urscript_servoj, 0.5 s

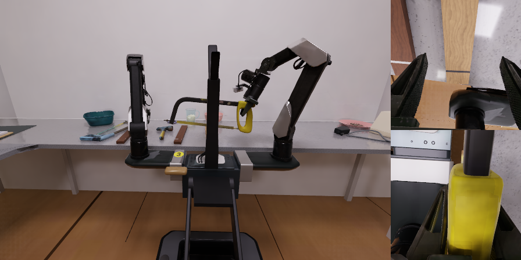R joints 47 71 -48 44 14 -42, 95 -164 194, -2 44 -90, 100 3 -1, 25. L joints 16 106 -66 48 1 6, 263 405 96, -7 -1 -100, 15 -99 0, 70. Camera -787 40 389, 95 3 -31, 4 -100 0
servoj([0.8147, 1.2352, -0.8373, 0.7699, 0.2500, -0.7381]) # right
rq_move(183) # right
servoj([0.2709, 1.8517, -1.1459, 0.8343, 0.0122, 0.1105]) # left
rq_move(53) # left

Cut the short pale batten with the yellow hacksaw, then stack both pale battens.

rq_move(214) # right
servoj([0.2992, 1.8662, -1.1671, 0.8471, 0.0091, 0.1348]) # left
rq_move(52) # left
